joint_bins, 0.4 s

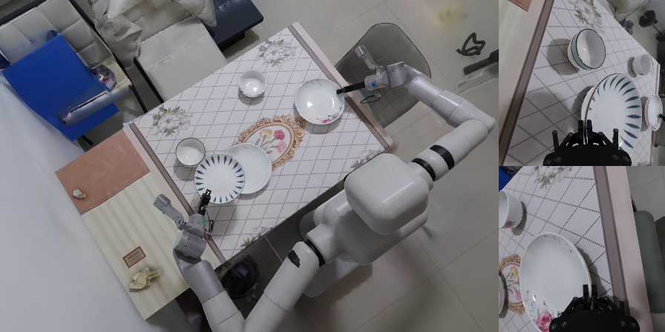R joints -2 66 -15 -94 108 47 -8, 411 -342 50, 44 46 -77, -12 -82 -55, 5. L joints 76 69 -71 -114 -140 50 24, 351 369 181, 50 -41 -76, 23 -78 58, 5. Camera 126 336 1497, 17 -12 -98, -58 -81 0

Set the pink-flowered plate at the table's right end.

128 128 128 128 128 128 128 0 84 124 186 125 147 118 130 0
